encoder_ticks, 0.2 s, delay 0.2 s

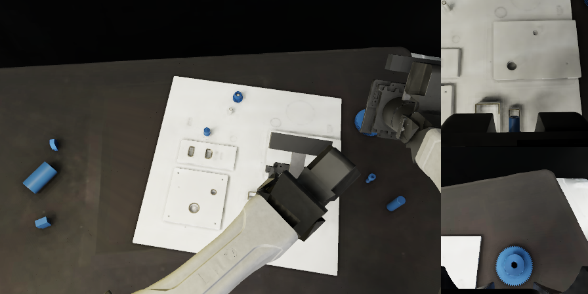R joints -13 118 85 -15 0 0, 500 -368 54, 66 -16 -74, -23 -97 0, 51. L joints -53 133 118 -53 -17 -36, 329 -141 60, 45 -11 -89, -24 -97 0, 11. Camera 154 -14 735, 42 -4 -91, -7 -100 1
1897,3387,3018,1876,2049,2048,51,1450,3559,3391,1445,1857,1644,11

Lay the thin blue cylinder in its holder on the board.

1896,3392,3020,1868,2046,2050,50,1451,3569,3373,1471,1854,1635,4
